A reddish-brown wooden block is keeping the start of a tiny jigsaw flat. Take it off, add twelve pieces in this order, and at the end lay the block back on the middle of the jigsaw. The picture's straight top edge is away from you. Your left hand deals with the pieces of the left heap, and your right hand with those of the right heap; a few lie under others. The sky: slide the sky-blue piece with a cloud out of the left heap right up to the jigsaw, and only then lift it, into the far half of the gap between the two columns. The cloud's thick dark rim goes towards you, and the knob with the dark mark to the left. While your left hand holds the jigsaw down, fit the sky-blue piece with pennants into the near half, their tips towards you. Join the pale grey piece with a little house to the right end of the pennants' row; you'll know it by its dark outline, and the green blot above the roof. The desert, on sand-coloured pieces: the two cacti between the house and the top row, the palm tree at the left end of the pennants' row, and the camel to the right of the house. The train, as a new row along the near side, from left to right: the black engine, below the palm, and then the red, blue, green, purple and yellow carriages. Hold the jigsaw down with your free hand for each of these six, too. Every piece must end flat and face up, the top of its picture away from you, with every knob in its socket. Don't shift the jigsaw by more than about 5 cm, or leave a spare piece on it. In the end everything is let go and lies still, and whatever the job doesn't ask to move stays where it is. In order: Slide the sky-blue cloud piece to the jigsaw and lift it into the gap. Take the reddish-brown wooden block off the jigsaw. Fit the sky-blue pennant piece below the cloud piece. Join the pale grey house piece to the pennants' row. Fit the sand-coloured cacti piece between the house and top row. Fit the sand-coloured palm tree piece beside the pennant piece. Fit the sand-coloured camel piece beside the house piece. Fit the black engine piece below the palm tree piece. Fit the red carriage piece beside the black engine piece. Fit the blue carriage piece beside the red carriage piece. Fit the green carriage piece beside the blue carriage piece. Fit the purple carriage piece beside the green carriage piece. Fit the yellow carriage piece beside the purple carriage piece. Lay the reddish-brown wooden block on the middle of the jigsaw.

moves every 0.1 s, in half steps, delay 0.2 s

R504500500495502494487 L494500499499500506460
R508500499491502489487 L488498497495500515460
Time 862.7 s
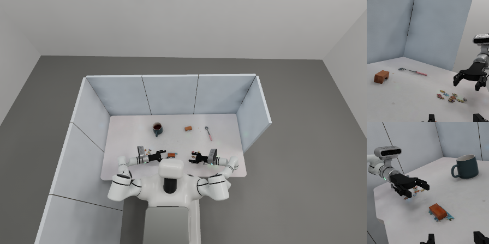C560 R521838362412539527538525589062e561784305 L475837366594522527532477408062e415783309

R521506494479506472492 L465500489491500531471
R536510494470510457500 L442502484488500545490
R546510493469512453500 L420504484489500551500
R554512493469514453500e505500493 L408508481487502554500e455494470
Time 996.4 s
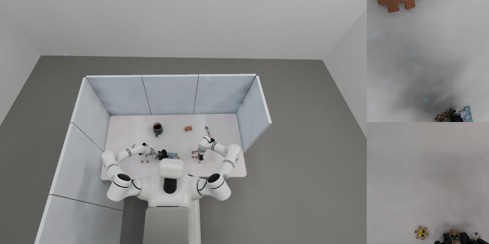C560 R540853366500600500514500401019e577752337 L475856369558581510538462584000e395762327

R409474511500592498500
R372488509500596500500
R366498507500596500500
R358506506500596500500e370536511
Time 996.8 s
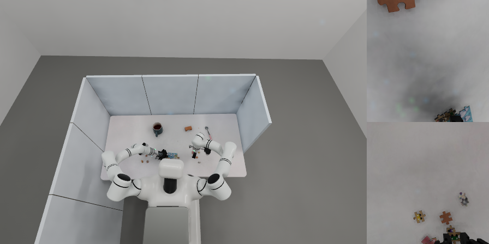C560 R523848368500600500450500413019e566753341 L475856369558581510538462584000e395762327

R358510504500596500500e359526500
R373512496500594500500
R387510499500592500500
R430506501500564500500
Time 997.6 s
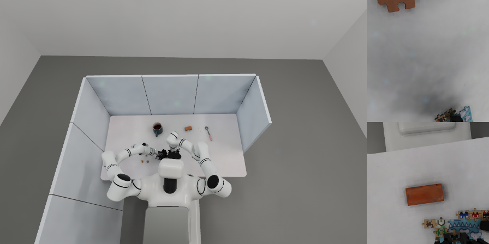C560 R487851371500600499400500507019e530757341 L475856369558581510538462584000e395762327

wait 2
R497502492
R498506484
R501514474
R503516470
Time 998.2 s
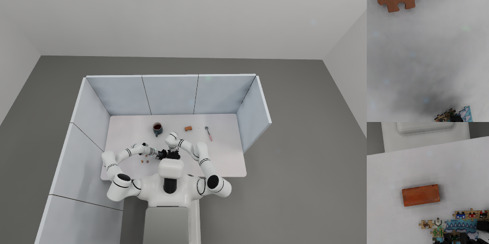C560 R486851369500600500400500507019e529757340 L475856369558581510538462584000e395762327

R501516474
R502516482e509498505
R501514492e505490510
R498506502
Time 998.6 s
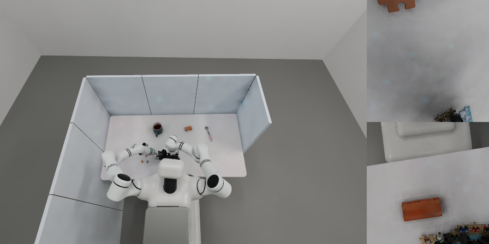C560 R486855364501600499400501506019e531759339 L475856369558581510538462585000e395762327

R500504504
R502504502
R502504500
hold
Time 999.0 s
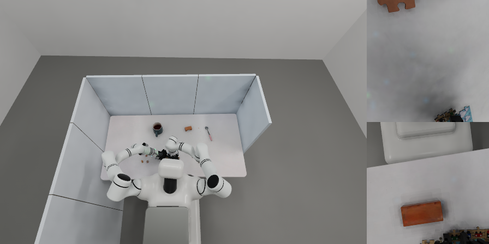C560 R486856364500600500400500507019e531758340 L475856369558581510538462585000e395762327

Re503488508
Re503488508
R499498506
hold
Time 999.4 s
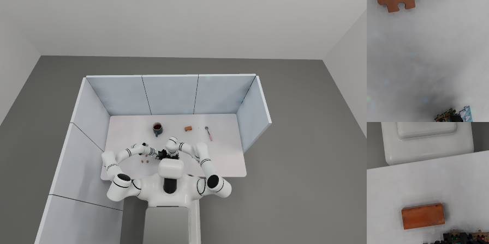C560 R486856364500600500400500506019e531758341 L475856369558581510538462585000e395762327

hold
hold
hold
hold
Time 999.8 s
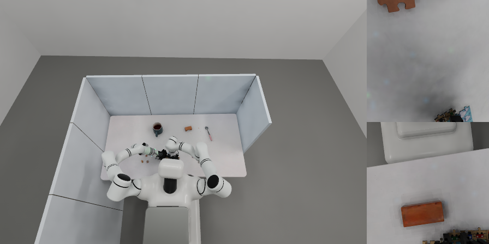C560 R486856364500600500400500506019e531757341 L475856369558581510538462585000e395762327

hold
hold
R500500500500500500514
hold
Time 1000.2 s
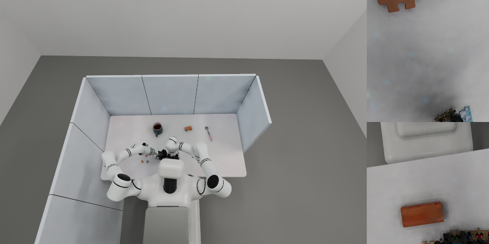C560 R486856364500600500400500506019e531757341 L475856369558581510538462585000e395762327

R500500500500500500496
R500500500500500500489
R500500500500500500493
hold
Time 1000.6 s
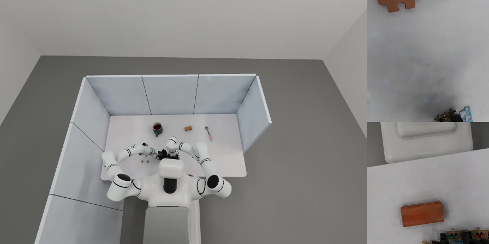C560 R486856364500600500400500506021e531757341 L475856369558581510538462585000e395762327

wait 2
R500496500
R500494500
R500496500500500500492
R498500502500500500492
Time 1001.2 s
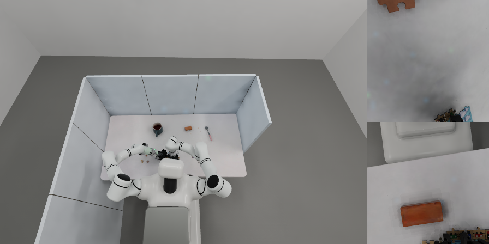C560 R486856364500600500400500507021e531757341 L475856369558581510538462585000e395762327

R498504500500500500495
R498506498e497490506
R498506498e499488508
R498500504
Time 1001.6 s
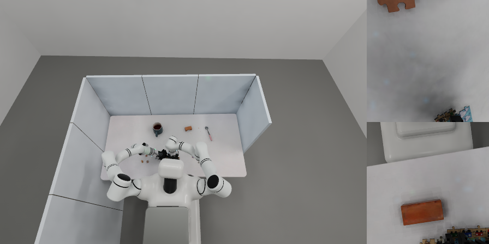C560 R486857364500600500400500506013e531757341 L475856369558581510538462585000e395762327

hold
R500502500
hold
hold
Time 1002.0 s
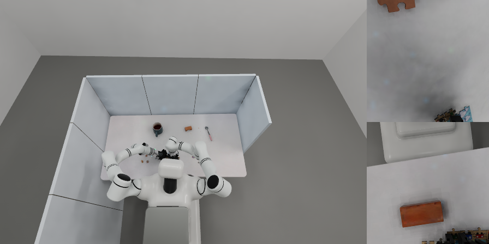C560 R486857364500600500400500507013e531755342 L475856369558581510538462585000e395762327

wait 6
R500490500
R500478500
R510466503500516500507
R517460506502532500507
R547470507500560500500
R571478507500582500500
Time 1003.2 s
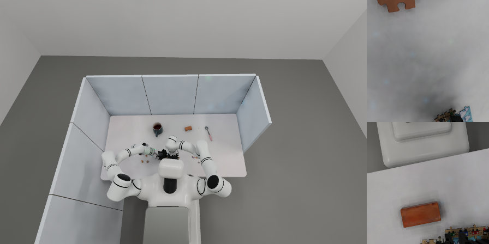C560 R486851364500600500402500518019e536754344 L475856369558581510538462585000e395762327

R593488509500588498500e587504503
R597496508500588498500e588508493
R603502510500588498500
R601504506500590500500
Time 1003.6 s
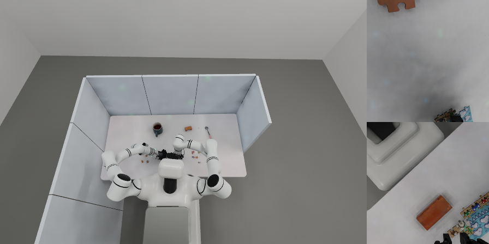C560 R502848364499600500432500573019e550755344 L475856369558581510538462585000e395762327

R601508506500590498500
R601510504500590498500
R589510503500588500500
R581510502498586498500e544530455
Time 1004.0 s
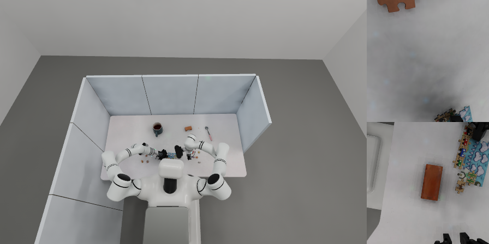C560 R521849366499600500493500600019e565759339 L475856369558581510538462585000e395762327

R552506501498560498500e523524468
R527506493498534498500
R508500497500516500500
hold
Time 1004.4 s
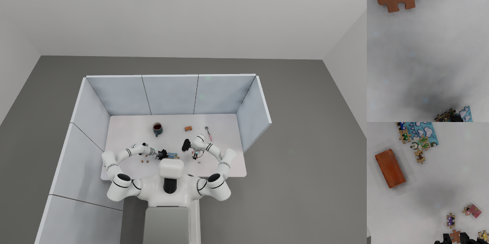C560 R532851366500600500538500592019e572762333 L475856369558581510538462585000e395762327

hold
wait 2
R496504502500498500500
R490508505
R483514508500496500500
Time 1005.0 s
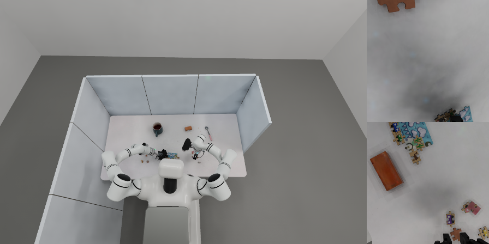C560 R532851366500600500540500592019e571763333 L475856369558581510538462585000e395762327

R479518510500492500500
R481518508502494502500
R484516506
R494514501
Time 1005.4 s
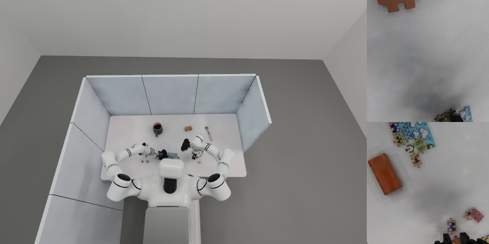C560 R529854368500600500537500593019e569763333 L475856369558581510538462585000e395762327

R498512498
R498508498
R498506498
R500506500
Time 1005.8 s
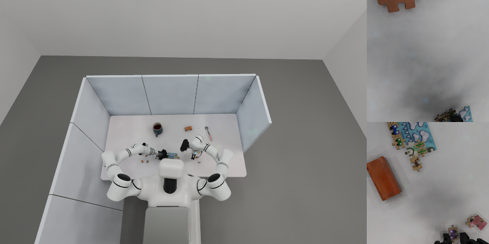C560 R528856368500600500537500593019e568764333 L475856369558581510538462585000e395762327

R500504500
hold
hold
R500504500500498500495
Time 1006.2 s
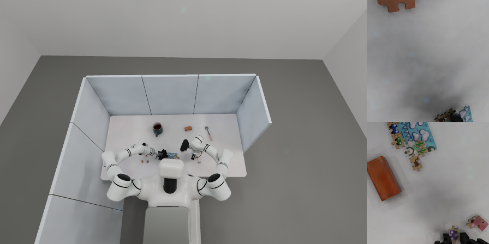C560 R528857368500600500537500593019e567765333 L475856369558581510538462585000e395762327

R500506500500498500495
hold
hold
hold
hold
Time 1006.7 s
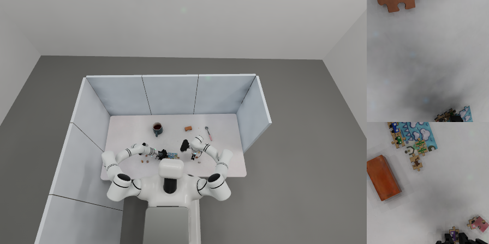C560 R528857368500600501536500593015e567765333 L475856369558581510538462585000e395762327

hold
hold
R500500500500500500494
R500500500500500500494
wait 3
R500500500500500500506
hold
hold
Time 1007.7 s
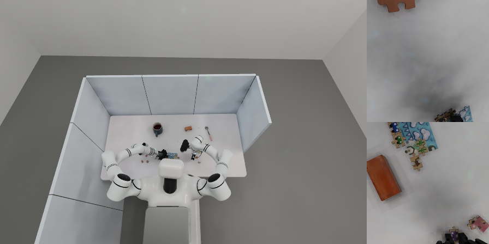C560 R528857368500600501536500593014e567765333 L475856369558581510538462585000e395762327

hold
R500490500
R500478500
R496468500500482500500
R490464503500462498500
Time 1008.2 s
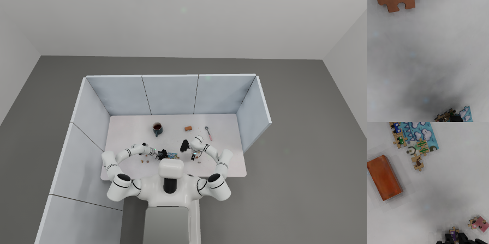C560 R528856367500600500536500593014e567764334 L475856369558581510538462585000e395762327

R474468503500430498500
R460474502502406500500
R448482501502400502500
R444488502500398500500
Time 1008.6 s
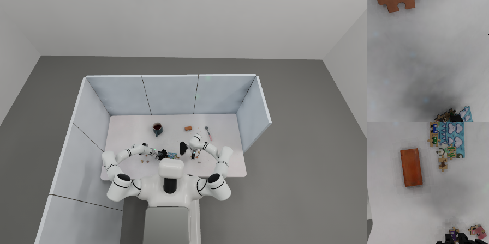C560 R523850366500600500486500599014e565760337 L475856369558581510538462585000e395762327

R440492500500398500500e454492521
R436492498502396502500e453496515
R439496496500398500500
R439498496500398500500
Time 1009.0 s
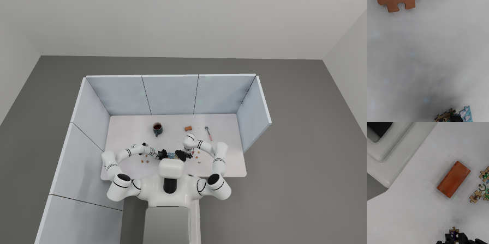C560 R512849366500600500420500560014e558756342 L475856369558581510538462585000e395762327

R436498498500398502500
R437500496500398502500
R437502496502398502500
R437504496502398500500
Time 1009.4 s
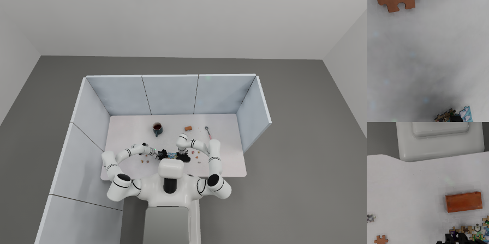C560 R500849365500600500401500485014e547754345 L475856369558581510538462585000e395762327

R437504496500398500500
R435502494500398500500
R443502494500400500500
R449502493500402502500
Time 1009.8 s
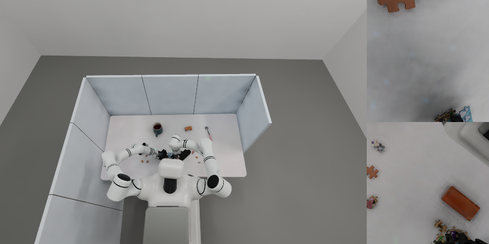C560 R489850365501600500441500419014e536751345 L475856369558581510538462585000e395762327

R467500495500432502500
R482498498500462500500
R494498501500484500500
R496498498
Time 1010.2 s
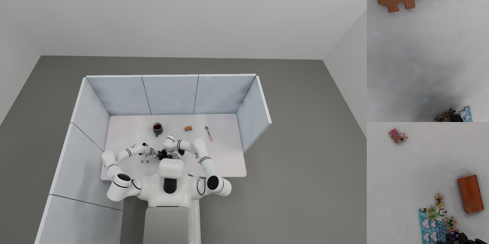C560 R482851364500600500491500400014e529750344 L475856369558581510538462585000e395762327

hold
hold
hold
hold
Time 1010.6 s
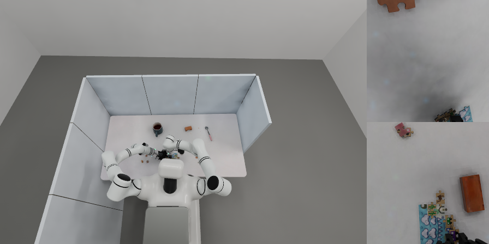C560 R481851364500600500492500400014e529750344 L475856369558581510538462585000e395762327

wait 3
R510504499
R520508500
R534512501
R540516500502498498500
R534516501
R520514502
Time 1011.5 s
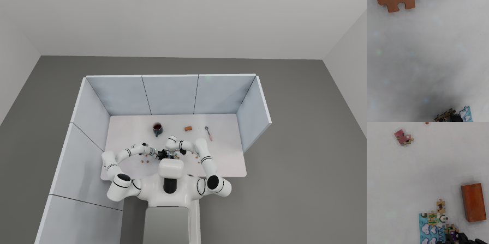C560 R487853363500600500493500400014e533751345 L475856369558581510538462585000e395762327

R510512501
R504510502
R500508500e496492502
R498506498e494490505
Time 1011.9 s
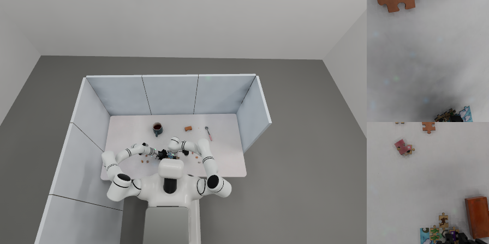C560 R490855363500600500493501400014e536752345 L475856369558581510538462585000e395762327

R494500503
R498500504
hold
hold
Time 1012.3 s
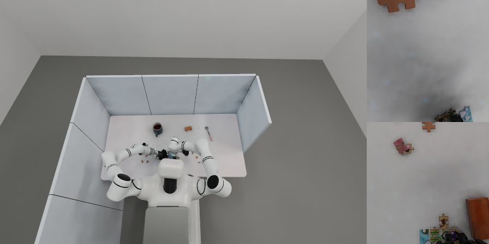C560 R490857363500600500493500400014e535751345 L475856369558581510538462585000e395762327

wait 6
R500500500500500500514
hold
R500500500500500500496
R500500500500500500489
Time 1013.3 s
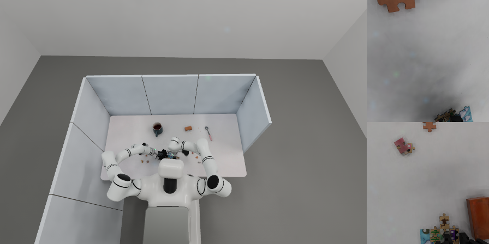C560 R490856363500600500493500400024e535751345 L475856369558581510538462585000e395762327

R500500500500500500493
hold
hold
hold
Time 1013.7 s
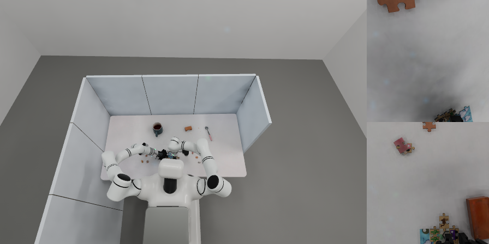C560 R490856363500600500493500400015e535751345 L475856369558581510538462585000e395762327

R500496500
R500494500
R500496502500500500494
R500498504500502500494
R500502502
R498506500
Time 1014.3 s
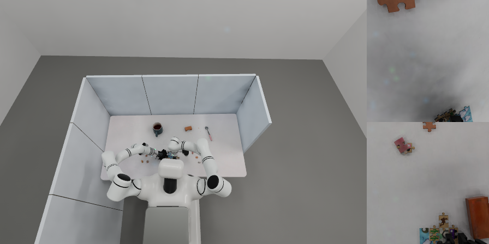C560 R490856363500600501493501400009e535751345 L475856369558581510538462585000e395762327

R498506498
hold
R500502498
R500504498e498490504
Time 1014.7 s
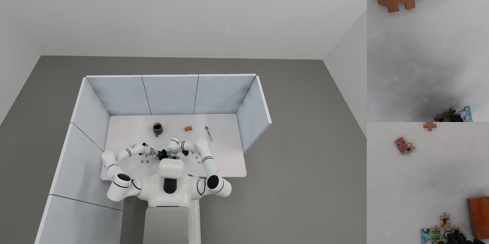C560 R490857363500600501493501400009e534751345 L475856369558581510538462585000e395762327

Re498490504
hold
hold
hold
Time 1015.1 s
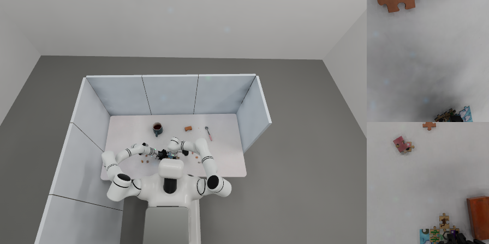C560 R490857363501600500493500400008e534750346 L475856369558581510538462585000e395762327

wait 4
R500488502
R500476502
R513464505500484500517
R523458508500468500517
R560466518500444500510
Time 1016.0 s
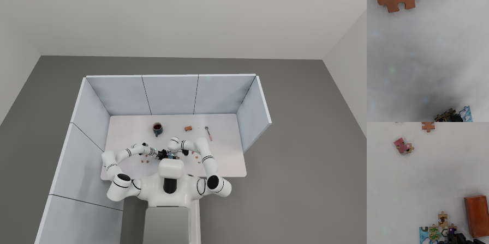C560 R490853363500600500499500400014e537748347 L475856369558581510538462585000e395762327

R591476523500422500500
R619490528502418498500
R623498528500418500500
R629506527500420500500
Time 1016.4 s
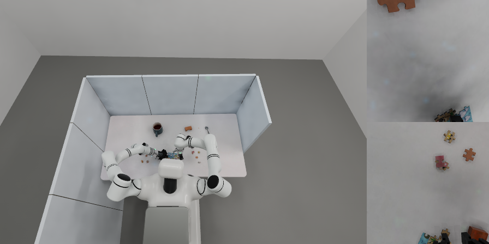C560 R505848366500600500553500415024e551743349 L475856369558581510538462585000e395762327

R629510527500420500500e596498474
R615510521500420500500e580504472
R602510518500424500500
R563506512500448500500
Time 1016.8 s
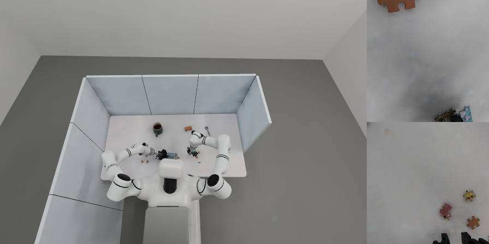C560 R532850371500600500597500474024e569741346 L475856369558581510538462585000e395762327

R535502507500474498500
R510500501500488500500
R506500501
hold
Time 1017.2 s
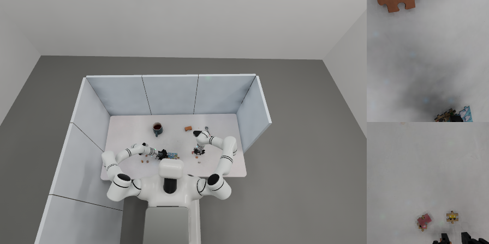C560 R539851373500600500600500493024e574741344 L475856369558581510538462585000e395762327

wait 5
R501504508
R502508516
R498514524
R493516531
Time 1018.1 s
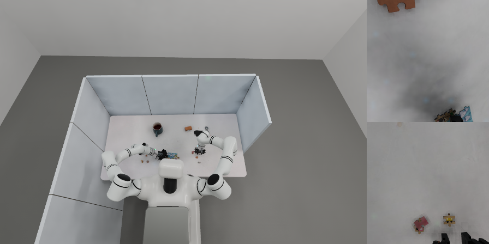C560 R540852374501600500600499493024e573742344 L475856369558581510538462585000e395762327

R492516523
R491514515
R493512507
R492510503
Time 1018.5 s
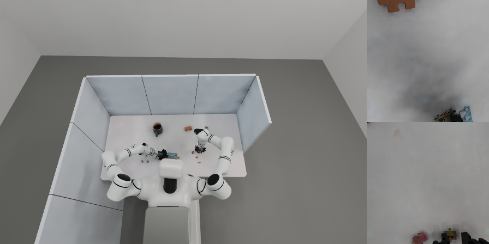C560 R541855379501600500600499493024e570744344 L475856369558581510538462585000e395762327

R492508501
R496506500
R496504498
R496502498
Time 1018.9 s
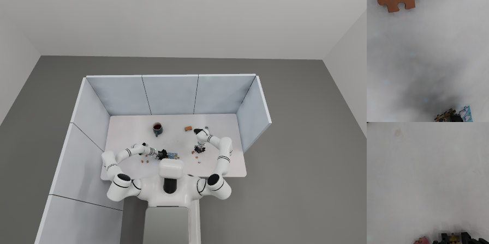C560 R540857380500600500600500493024e568746345 L475856369558581510538462585000e395762327

hold
hold
R498504500500498500495
R500506500500498500495
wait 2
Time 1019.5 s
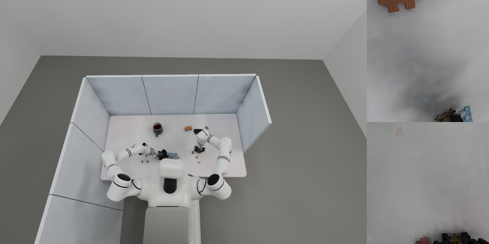C560 R540857380500600500600500493020e568746345 L475856369558581510538462585000e395762327

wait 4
R500502498500500500494
R500502498500500500494
R498502498500500500495
R498502498500500500495
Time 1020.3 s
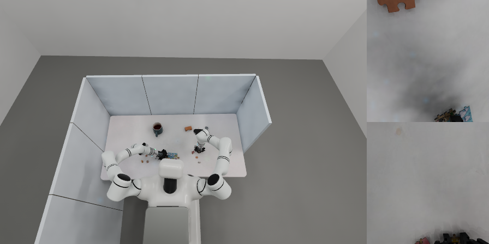C560 R540857380500600500600500493019e568746345 L475856369558581510538462585000e395762327

R498502498500500500495
R498502498500500500505
hold
hold
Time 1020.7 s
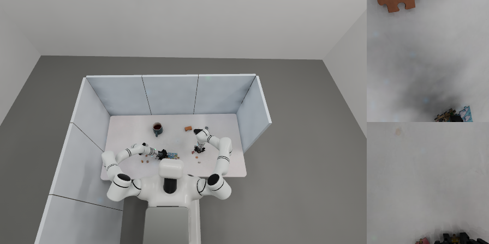C560 R540857380500600500600500493019e568746345 L475856369558581510538462585000e395762327

hold
R498490498
R498478498
R492464499
R481456496
R450464481
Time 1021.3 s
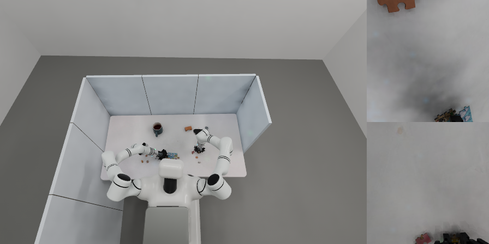C560 R539854378501600500600499493019e568744345 L475856369558581510538462585000e395762327

R426474467
R403486453
R392496448
R388504447e431528509
